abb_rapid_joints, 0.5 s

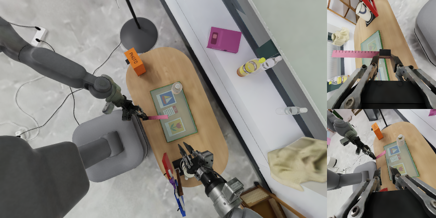R joints 3 38 -43 86 38 -36 -70, 439 -91 337, -20 63 -75, 94 -10 -33, 26. L joints 63 -33 19 -109 30 -4 21, 301 90 136, 34 -63 -70, -77 25 -59, 30. Camera 411 54 841, 2 6 -100, 93 -37 0
T_ROB_R: MoveAbsJ [2.8,38.5,-43.5,85.6,37.7,-36.1,-69.6], vmax, fine, tool0;
T_ROB_R: g_MoveTo 25.5;
T_ROB_L: MoveAbsJ [62.6,-32.9,19.3,-108.9,30.4,-4.3,20.7], vmax, fine, tool0;
T_ROB_L: g_MoveTo 29.9;

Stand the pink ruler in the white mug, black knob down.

T_ROB_R: MoveAbsJ [11.1,40.9,-50.8,79.4,43.9,-38.9,-71.7], vmax, fine, tool0;
T_ROB_R: g_MoveTo 26.2;
T_ROB_L: MoveAbsJ [59.8,-36.8,20.9,-109.5,43.2,-4.4,15.6], vmax, fine, tool0;
T_ROB_L: g_MoveTo 0.0;
